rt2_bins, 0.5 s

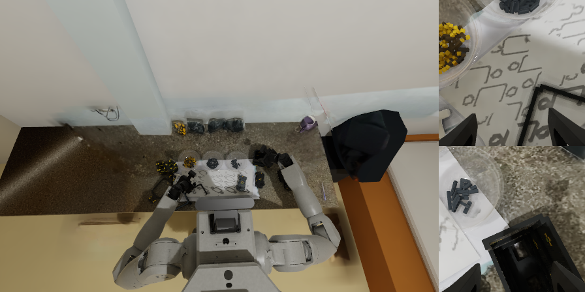R 555 -286 178, 46 45 -76, 77 -63 10, 56. L 421 188 137, 52 -32 -79, -63 -77 -10, 56. Camera 31 24 1465, 43 -2 -90, -4 -100 0

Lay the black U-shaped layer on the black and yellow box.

0 154 119 127 114 154 175 130 123 113 114 134 150 96 129
